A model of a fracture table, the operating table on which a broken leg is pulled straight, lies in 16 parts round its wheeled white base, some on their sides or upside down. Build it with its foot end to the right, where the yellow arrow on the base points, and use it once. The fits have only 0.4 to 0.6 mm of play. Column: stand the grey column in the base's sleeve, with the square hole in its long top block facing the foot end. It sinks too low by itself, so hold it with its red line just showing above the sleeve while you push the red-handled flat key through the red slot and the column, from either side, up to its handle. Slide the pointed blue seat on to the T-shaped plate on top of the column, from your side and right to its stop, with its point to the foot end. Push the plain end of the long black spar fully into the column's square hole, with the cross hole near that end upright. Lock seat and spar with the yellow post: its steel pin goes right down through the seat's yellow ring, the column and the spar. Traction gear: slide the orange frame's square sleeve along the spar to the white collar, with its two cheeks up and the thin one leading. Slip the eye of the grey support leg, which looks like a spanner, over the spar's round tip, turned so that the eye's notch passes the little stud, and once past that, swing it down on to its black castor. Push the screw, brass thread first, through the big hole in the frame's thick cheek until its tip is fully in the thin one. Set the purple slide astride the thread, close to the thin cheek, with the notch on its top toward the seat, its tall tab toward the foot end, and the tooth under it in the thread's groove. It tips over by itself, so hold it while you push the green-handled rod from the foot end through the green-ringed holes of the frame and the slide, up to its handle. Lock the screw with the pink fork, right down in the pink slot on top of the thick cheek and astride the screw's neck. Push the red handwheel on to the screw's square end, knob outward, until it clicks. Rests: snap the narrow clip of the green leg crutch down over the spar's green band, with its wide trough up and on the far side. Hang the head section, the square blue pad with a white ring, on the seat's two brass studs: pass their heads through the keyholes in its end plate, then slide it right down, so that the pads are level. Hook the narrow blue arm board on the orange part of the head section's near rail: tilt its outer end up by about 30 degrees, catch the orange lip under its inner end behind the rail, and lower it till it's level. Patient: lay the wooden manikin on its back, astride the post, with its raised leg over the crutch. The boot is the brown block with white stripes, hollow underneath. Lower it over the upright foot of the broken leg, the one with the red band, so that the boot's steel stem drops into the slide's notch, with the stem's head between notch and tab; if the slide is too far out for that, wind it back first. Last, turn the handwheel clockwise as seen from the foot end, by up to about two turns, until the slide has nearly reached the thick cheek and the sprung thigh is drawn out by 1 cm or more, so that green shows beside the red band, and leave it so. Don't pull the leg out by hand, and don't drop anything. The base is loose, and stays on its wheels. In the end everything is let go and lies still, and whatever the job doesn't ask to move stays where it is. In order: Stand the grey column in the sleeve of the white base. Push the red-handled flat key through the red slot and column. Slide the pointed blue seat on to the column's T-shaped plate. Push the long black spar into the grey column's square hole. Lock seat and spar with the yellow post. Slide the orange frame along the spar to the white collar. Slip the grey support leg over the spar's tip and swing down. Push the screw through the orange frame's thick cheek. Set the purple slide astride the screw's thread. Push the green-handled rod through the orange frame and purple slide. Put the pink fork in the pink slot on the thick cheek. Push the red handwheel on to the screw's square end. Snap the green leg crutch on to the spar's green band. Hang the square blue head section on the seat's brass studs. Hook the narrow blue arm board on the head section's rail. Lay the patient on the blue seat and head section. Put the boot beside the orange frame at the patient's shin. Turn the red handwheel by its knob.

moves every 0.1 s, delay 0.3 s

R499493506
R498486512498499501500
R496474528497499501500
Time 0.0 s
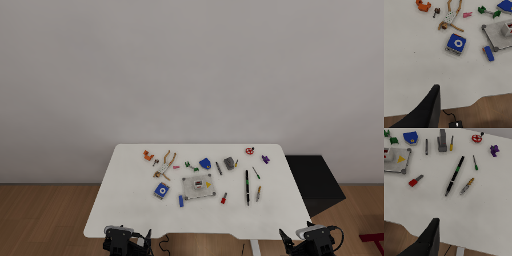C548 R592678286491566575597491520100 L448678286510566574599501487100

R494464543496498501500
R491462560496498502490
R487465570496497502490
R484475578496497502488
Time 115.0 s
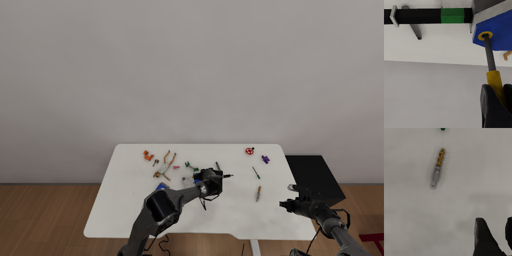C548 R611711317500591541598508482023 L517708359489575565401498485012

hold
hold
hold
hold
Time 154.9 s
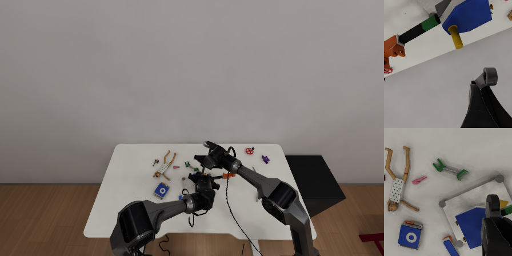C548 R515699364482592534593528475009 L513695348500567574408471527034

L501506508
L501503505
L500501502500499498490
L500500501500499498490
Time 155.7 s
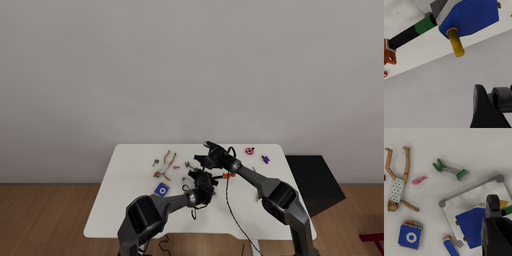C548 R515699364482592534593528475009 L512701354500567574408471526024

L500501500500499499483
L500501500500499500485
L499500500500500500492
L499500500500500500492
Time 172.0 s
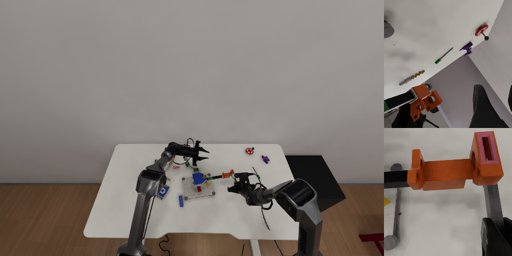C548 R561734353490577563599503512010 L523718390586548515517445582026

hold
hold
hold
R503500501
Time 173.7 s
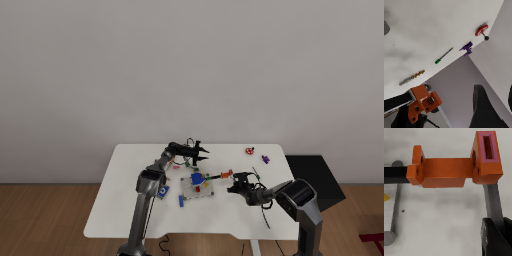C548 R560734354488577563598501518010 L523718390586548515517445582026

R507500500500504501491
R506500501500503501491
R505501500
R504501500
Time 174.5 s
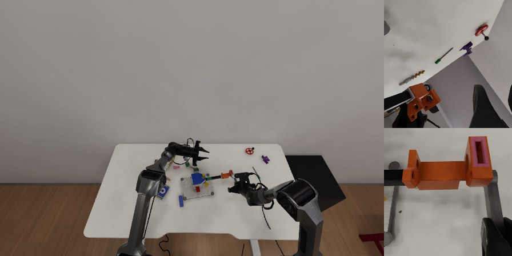C548 R561734354488577563599502516010 L523718390586548515517445582026

R499501503500498500491
R497500502
R495500502
R494501501
R493500501
R494500501
R494501501
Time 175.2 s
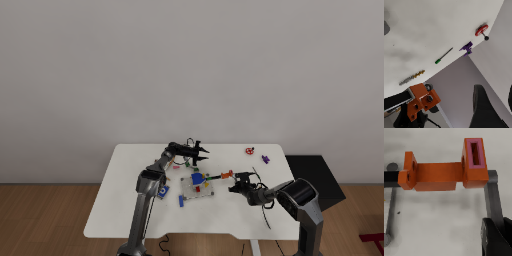C548 R561734354489576563599502515010 L523718390586548515517445582026

R493501501
R492500501
R492501501
R493502501
R494502502
R494502502
R494502502
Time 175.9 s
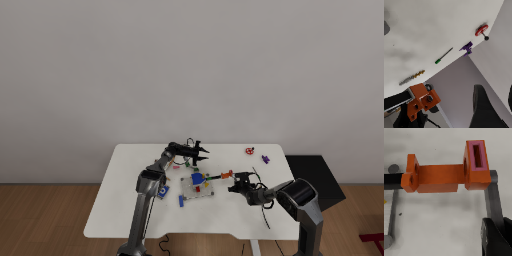C548 R561734354488576564599503515010 L523718390586548515517445582026

R495502501
R495502500
R495502499
R495501498
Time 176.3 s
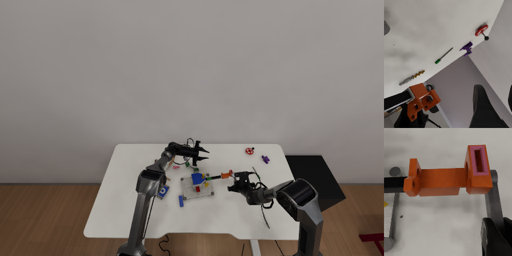C548 R560733355488576564599503515010 L523718390586548515517445582026

R495501497
R494500497
R494500497
R495501496
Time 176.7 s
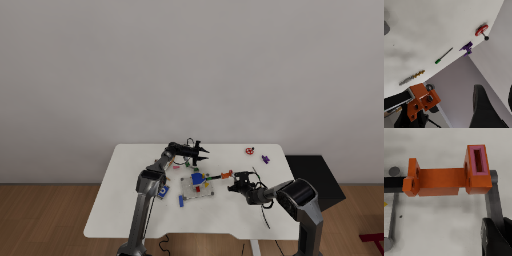C548 R561733355489576564599502515010 L523718390586548515517445582026

R495502496
R496503496
R496504497
R496504498
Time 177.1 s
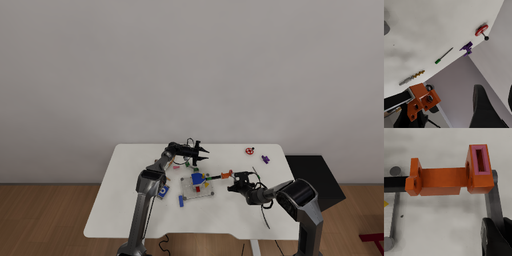C548 R560733354489576564599502515010 L523718390586548515517445582026

R496504499
R496505500
R496504501
R495504500
R493503500
R491502499
R489502499
R489502499
R489501499
R490502499499497499491
R490502499499496499491
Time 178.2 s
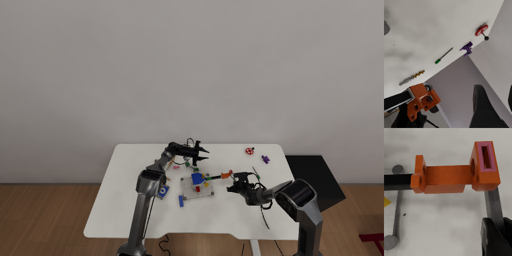C548 R559734354489576564599503514010 L523718390586548515517445582026

R491502499499496499491
R491502499500496499491
R492501500500496499491
R492501500500497499491
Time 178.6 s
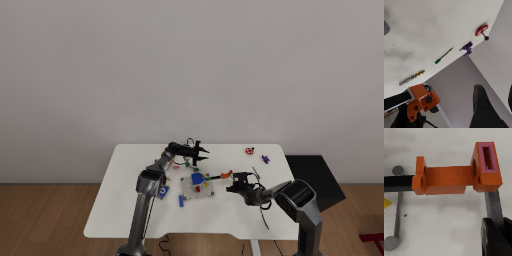C548 R559734354489576564599503513010 L523718390586548515517445582026

R493501500
R496502500
hold
hold
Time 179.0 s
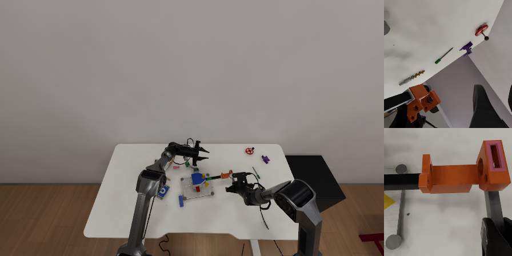C548 R557734354488576563599502516010 L523718390586548515517445582026

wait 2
R498500500500500500507
R495500499
R493500499
R493500499
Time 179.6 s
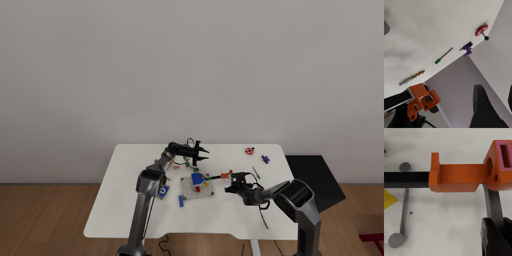C548 R556734354488576563599502517010 L523718390586548515517445582026

R496500499
R498500499
hold
hold
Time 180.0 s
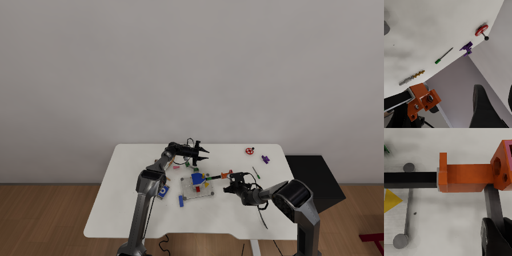C548 R555734354488576563599502517010 L523718390586548515517445582026

R500501500503500501509
R500502500505500501500
R500503500508500502500
R501504500509500502500
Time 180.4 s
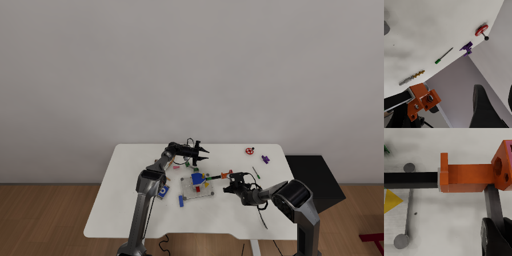C548 R554734354488576563599502517010 L523718390586548515517445582026

R501504500510500502500
R501505501510500502500
R501505501510500502500
R500505501510500503500
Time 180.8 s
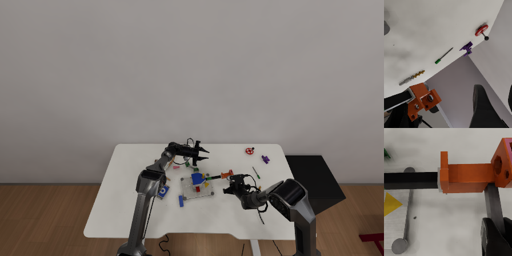C548 R554735354487571569599502517010 L523718390586548515517445582026

R500507501509500503500
R501509502509501503500
R500516508506500502500
R499521513503500501500
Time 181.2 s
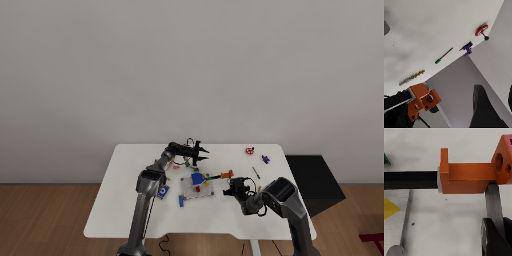C548 R554737355486563577599501517010 L523718390586548515517445582026

R497521516
R496517517
R497512514
R498510512
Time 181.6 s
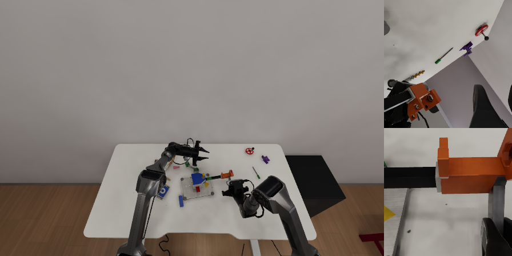C548 R553742358486557581599502516010 L523718390586548515517445582026

R499508508
R499508506
R500507502
R501507499
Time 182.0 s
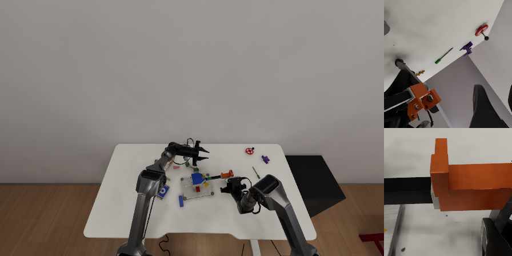C548 R552744364485556582599503516010 L523718390586548515517445582026

R501506497
R501507497
R501507497
R501506497
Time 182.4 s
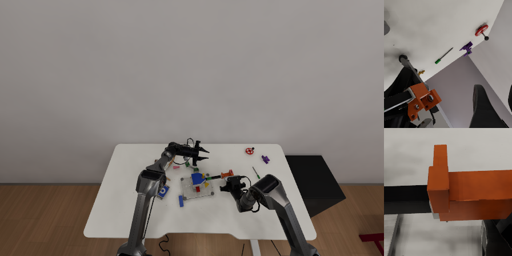C548 R552745365485555582599503516010 L523718390586548515517445582026

R501506497
R501506497
R501506497
R501505497
R501505497
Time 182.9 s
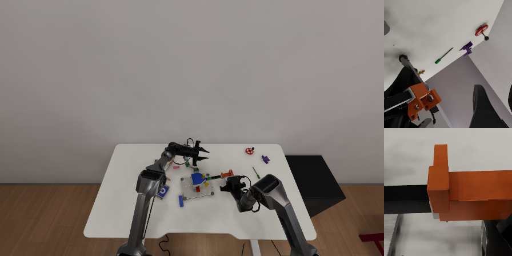C548 R552745365485555582599503517010 L523718390586548515517445582026

R501505498
R501504498
R501503498
R500503498
R500503498
R501503498
R501502499
R501502499
R500502498
R501502498
R501502498
R501502499
R500502498
R500502498500500500514
R501502499500500500514
R500494503502501501508
R498483509506501502500
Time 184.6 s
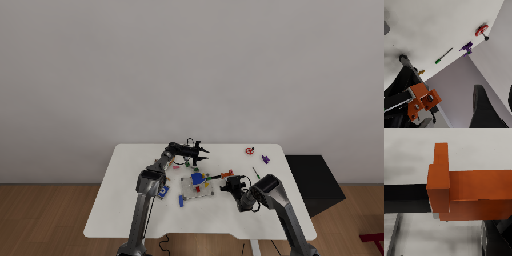C548 R552746365485557581599502517013 L523718390586548515517445582026

R497483509506501502500
R498485508506501502500
R499489506504501502500
R500494503
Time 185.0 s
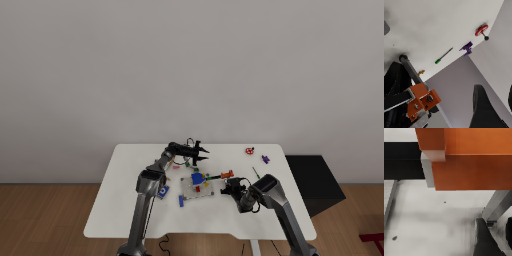C548 R553750363485561578598501517023 L523718390586548515517445582026

R501498501
hold
hold
hold
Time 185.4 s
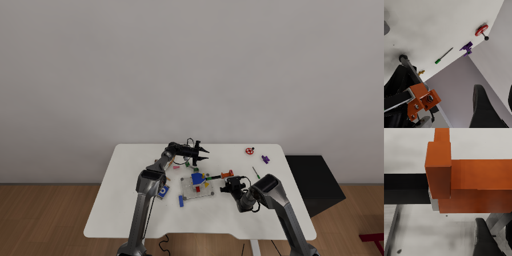C548 R552746365485557581598502518023 L523718390586548515517445582026

R502495492
R502490484
R503487480
R502487478499500501500
R506494483493502503500
R510500487488504505500
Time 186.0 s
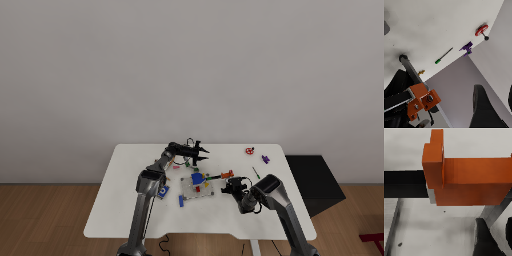C548 R553745362485558580599502517023 L523718390586548515517445582026

R516510490478508507506
R522517491471510508506
R528517488466512508506
R530512486466512507500
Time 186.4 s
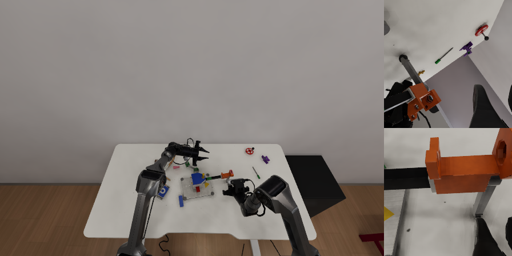C548 R555741357485562577599507514024 L523718390586548515517445582026

R535504480466513505506
R539499476466513503505
R545492470466515500506
R549486466467515499500
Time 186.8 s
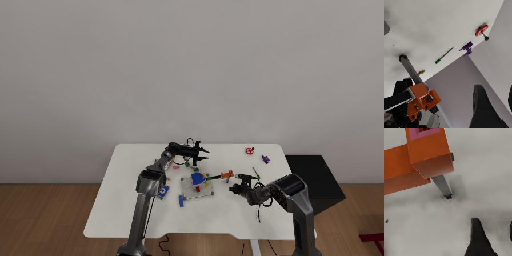C548 R565745353488584553598517494032 L523718390586548515517445582027

R550482465470515496500
R547480465473513495500
R535490473480510496500
R526500480486507496500
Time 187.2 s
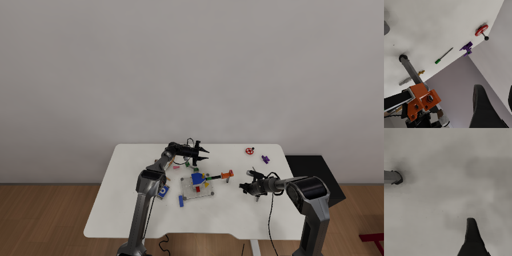C548 R579742344493597522595513471039 L523718390586548515517445582027

R514508490492504497500
R507511495496502498500
R503512497497500499500
R502511498
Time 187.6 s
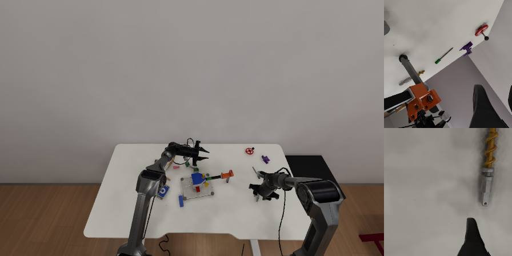C548 R590738336498600503591503458039 L523718390586548515517445582027

R502509498
R502506498
R502505498
R502504497
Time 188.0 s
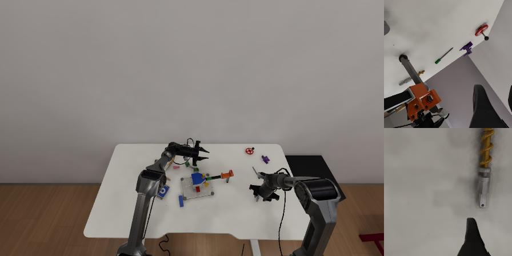C548 R591740335499600502590502457039 L523718390586548515517445582027

R502504497
R502504498
R502504498
R502502499
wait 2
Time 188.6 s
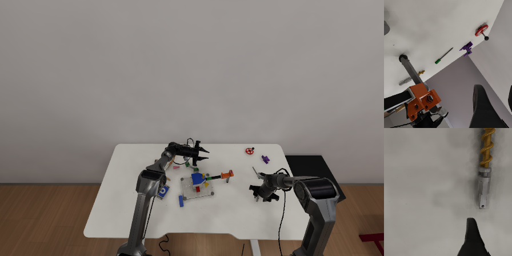C548 R591742335499600501590501457039 L523718390586548515517445582027

hold
hold
hold
hold
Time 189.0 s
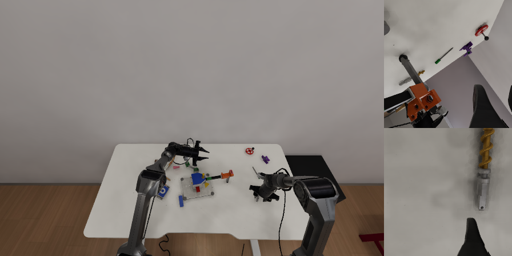C548 R591742335499600501590501457039 L523718390586548515517445582027

R499510500499500499500
R499519501
R499526501498500499500
R498527503
R498522504501501499494
R498516503501501499494
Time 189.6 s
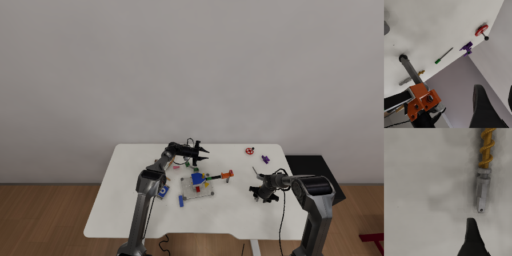C548 R592746334500600498591499458039 L523718390586548515517445582027

R497510503502501500494
R497507503
R497503503502500500490
R497502502501501500491
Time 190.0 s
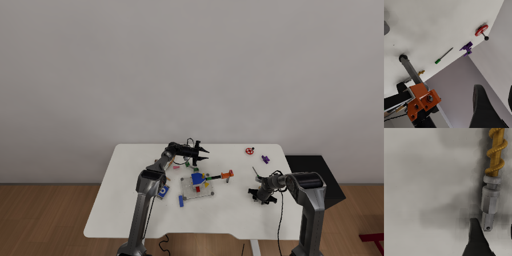C548 R592753334502600497591497458033 L523718390586548515517445582027

R497501501501501500490
R497501500500501500494
R497501500500501500492
R497502500500500500494
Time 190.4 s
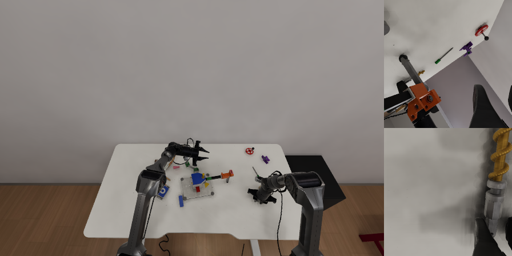C548 R592754335502600498591498458022 L523718390586548515517445582027

R498502499500500500485
R499502499500500500487
R500501498500500500493
R500501498500500500493
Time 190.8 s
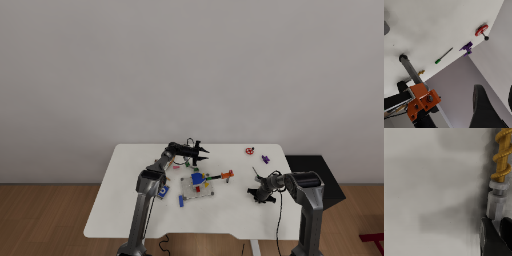C548 R592754336502600498591498458010 L523718390586548515517445582027

R500501498500500500493
R500501498
R500501498
R500502498
R500501498
R500501498
R500501498
R500501498
R500501498
R500501498
R500501498
R500489499
R500476499
R499465505501489500493
R498459510502479501493
R496467520505462501493
R493475530508452501493
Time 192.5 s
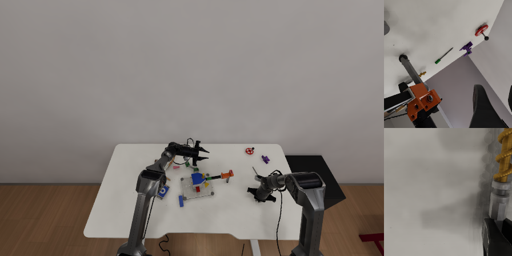C548 R591751336502600499591498458008 L523718390586548515517445582027

R492481535510445500493
R492482536511443498493
R493481536512443497493
R494481537513444495493
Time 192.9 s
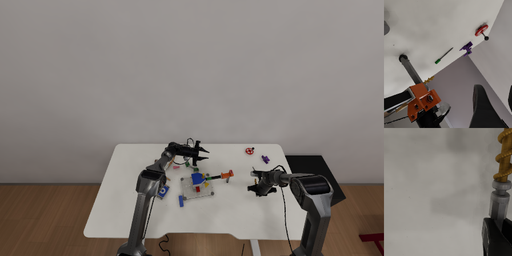C548 R590743342500600503600500499008 L523718390586548515517445582027

R495480537514444494493
R496480538515444492493
R497479537515445490493
R497479537515445489493
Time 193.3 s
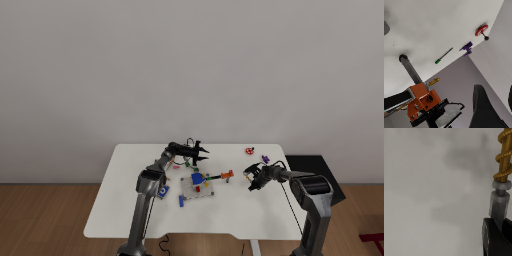C548 R588739352498599513580494559008 L523718390586548515517445582027

R497480534514450489493
R498481531514454489493
R494484524511466491493
R491486518509474493493
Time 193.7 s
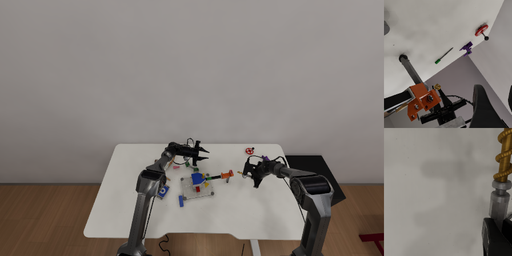C548 R586734363495597525528478593008 L523718390586548515517445582027

R488489511506486496493
R485492505504493498493
R486494503503498500493
R489494503
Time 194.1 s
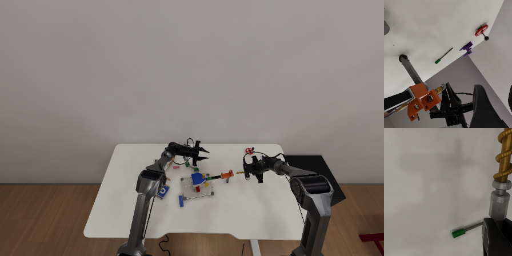C548 R585730369493595532489468594008 L523718390586548515517445582027

R494494503
R497494503
R498494503
R499494503
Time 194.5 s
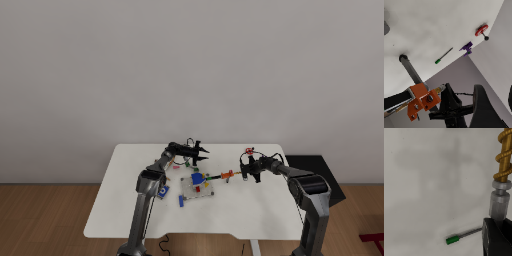C548 R581730369492594533485467593008 L523718390586548515517445582027

R499494503
R499494503
R499494503
R499495502
R499495502
R499496501
R499498501
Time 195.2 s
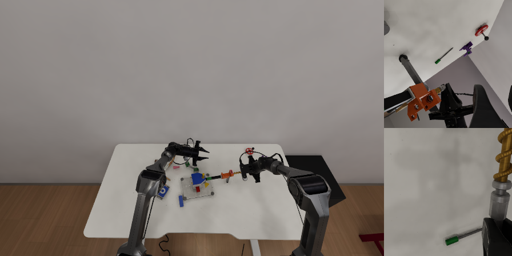C548 R581730370492594533485466593008 L523718390586548515517445582027

hold
hold
hold
R499500499
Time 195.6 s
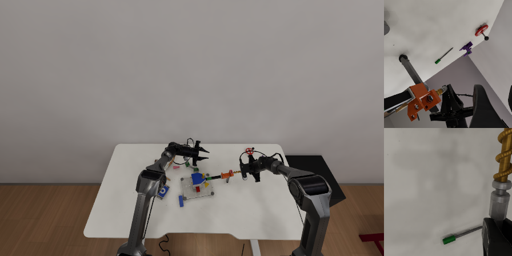C548 R581729370492594534485465593008 L523718390586548515517445582027

R497500499
R496500499
R496500499
R495499499
R494499499
R492499498
R491500498
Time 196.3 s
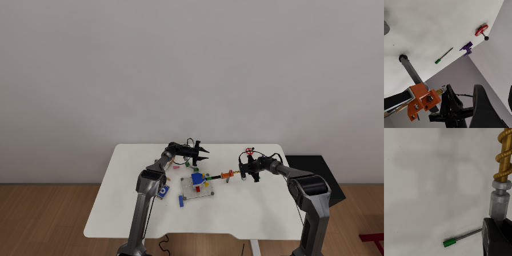C548 R579729370492594534486465593008 L523718390586548515517445582027

R490499498
R490499498
R492499499
R493499499
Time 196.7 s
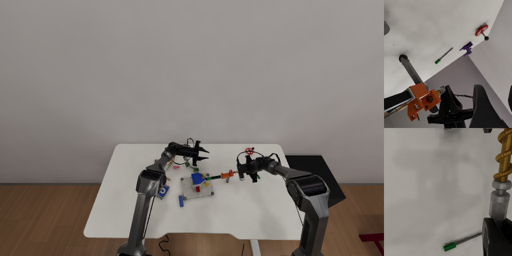C548 R576729369492594534486465593008 L523718390586548515517445582027

R496500500
hold
hold
hold
